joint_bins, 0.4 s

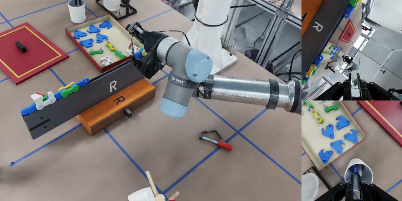R joints 44 -120 115 -49 119 7, 281 -610 99, 1 0 -100, 76 -65 0, 15. L joints -42 -128 -81 -194 -126 -149, 436 10 347, -6 -98 -21, 55 -21 81, 19. Camera 936 621 904, -47 -46 -75, -75 66 7

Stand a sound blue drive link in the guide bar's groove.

154 120 157 94 142 103 44 128 128 128 128 128 128 56
